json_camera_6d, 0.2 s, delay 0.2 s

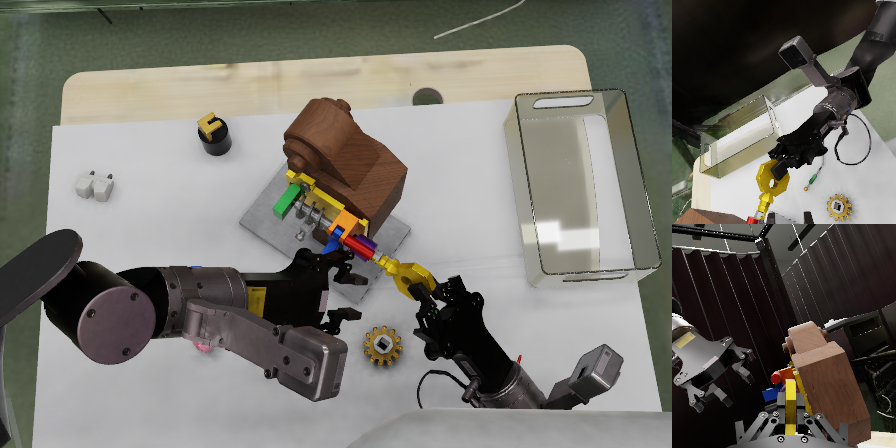R 92 67 751, -61 -75 -25, 53 -63 57, 9. L 12 71 711, 75 4 66, -17 98 13, 28. Camera 964, 0 -32 -95
{"right": {"position": [0.092, 0.067, 0.751], "rotation": [0.583, -0.214, -0.784, 0.532, -0.629, 0.568], "gripper": 0.009}, "left": {"position": [0.012, 0.071, 0.711], "rotation": [0.639, 0.215, -0.739, -0.175, 0.976, 0.133], "gripper": 0.028}}

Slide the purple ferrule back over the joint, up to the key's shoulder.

{"right": {"position": [0.092, 0.067, 0.751], "rotation": [0.583, -0.214, -0.784, 0.532, -0.629, 0.567], "gripper": 0.000}, "left": {"position": [0.020, 0.048, 0.695], "rotation": [0.719, 0.399, -0.569, -0.391, 0.909, 0.144], "gripper": 0.027}}
